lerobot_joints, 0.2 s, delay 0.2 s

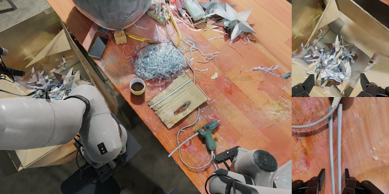R joints 14 2 -18 -170 -37 162 -39, 264 -255 28, -13 -18 -98, 94 -35 -6, 42. L joints -14 -27 127 -129 0 150 81, -154 774 118, 31 21 -93, 57 -82 1, 89. Camera 35 28 966, 22 25 -94, 75 -66 0
{"right_j1.pos": 13.7, "right_j2.pos": 1.6, "right_j3.pos": -17.8, "right_j4.pos": -170.4, "right_j5.pos": -37.1, "right_j6.pos": 162.1, "right_j7.pos": -38.7, "right_grip.pos": 47, "left_j1.pos": -14.5, "left_j2.pos": -27.4, "left_j3.pos": 127.2, "left_j4.pos": -129.2, "left_j5.pos": 0.4, "left_j6.pos": 149.8, "left_j7.pos": 80.8, "left_grip.pos": 100}

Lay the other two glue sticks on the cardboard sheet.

{"right_j1.pos": 13.5, "right_j2.pos": 4.5, "right_j3.pos": -18.1, "right_j4.pos": -169.8, "right_j5.pos": -39.3, "right_j6.pos": 164.4, "right_j7.pos": -36.7, "right_grip.pos": 48, "left_j1.pos": -14.5, "left_j2.pos": -27.4, "left_j3.pos": 127.2, "left_j4.pos": -129.2, "left_j5.pos": 0.4, "left_j6.pos": 149.8, "left_j7.pos": 80.8, "left_grip.pos": 100}
